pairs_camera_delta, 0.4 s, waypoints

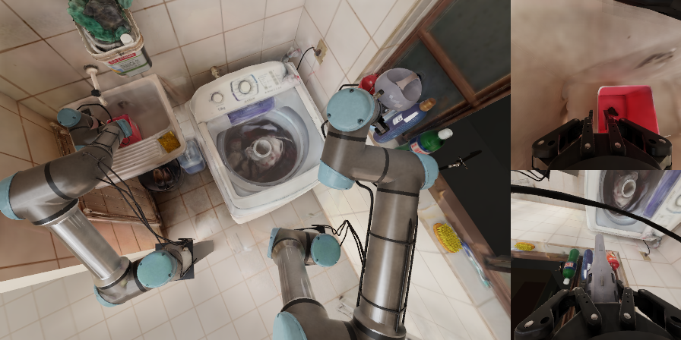R 331 -166 665, 54 -19 82, -56 -81 18, 62. L -754 -197 1224, -6 4 100, 93 -36 7, 25. Camera 993, 5 -25 -97

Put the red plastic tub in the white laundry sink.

R: position x=+0 y=+0 z=+0 rotation rx=+0.0 ry=+0.0 rz=-0.1 grip=-40 | L: position x=+3 y=-2 z=-23 rotation rx=+0.0 ry=+0.0 rz=+0.1 grip=+9
